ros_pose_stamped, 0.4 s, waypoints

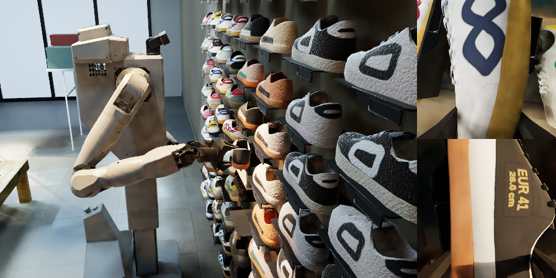R 399 -380 366, 97 18 -14, 16 -7 99, 69. L 342 86 199, 79 -61 7, -3 -15 -99, 47. Camera 70 -1746 949, 15 93 -34, 99 -16 0
right_pose: {position: {x: 0.3993, y: -0.3797, z: 0.3658}, orientation: {x: 0.511, y: 0.557, z: 0.521, w: 0.396}}
right_gripper: {position: 0.0688}
left_pose: {position: {x: 0.3422, y: 0.0860, z: 0.1994}, orientation: {x: -0.342, y: 0.588, z: -0.679, w: 0.278}}
left_gripper: {position: 0.0474}

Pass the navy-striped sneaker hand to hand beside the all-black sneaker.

right_pose: {position: {x: 0.3984, y: -0.3780, z: 0.3589}, orientation: {x: 0.518, y: 0.558, z: 0.520, w: 0.387}}
right_gripper: {position: 0.0286}
left_pose: {position: {x: 0.3362, y: 0.0827, z: 0.1854}, orientation: {x: -0.359, y: 0.597, z: -0.665, w: 0.269}}
left_gripper: {position: 0.0065}
